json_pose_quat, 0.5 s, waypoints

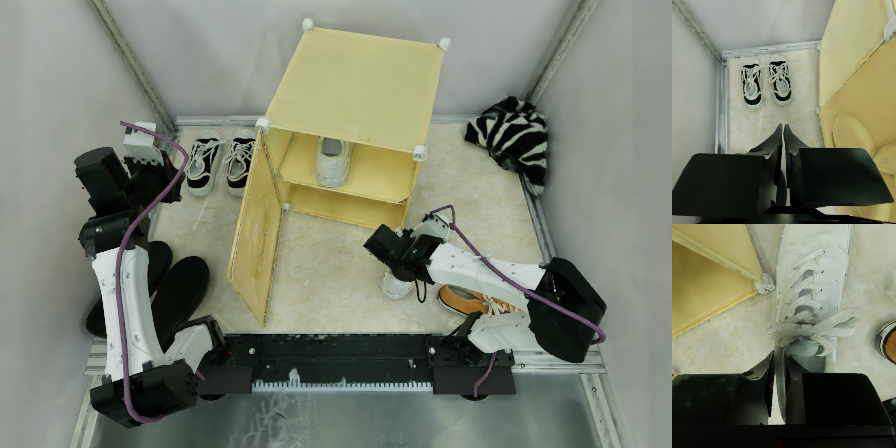R 219 -148 84, 62 -19 -76, -58 -77 -28, 9. L 303 336 327, 92 -15 -36, -15 -99 1, 0. Camera -172 -5 945, 49 2 -87, 0 -100 -2
{"right": {"position": [0.219, -0.148, 0.084], "rotation": [0.025, -0.873, 0.341, -0.346], "gripper": 0.009}, "left": {"position": [0.303, 0.336, 0.327], "rotation": [0.048, 0.822, -0.061, 0.563], "gripper": 0.000}}

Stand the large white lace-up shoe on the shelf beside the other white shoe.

{"right": {"position": [0.207, -0.162, 0.131], "rotation": [0.001, -0.873, 0.340, -0.350], "gripper": 0.000}, "left": {"position": [0.303, 0.336, 0.326], "rotation": [0.048, 0.823, -0.062, 0.563]}}
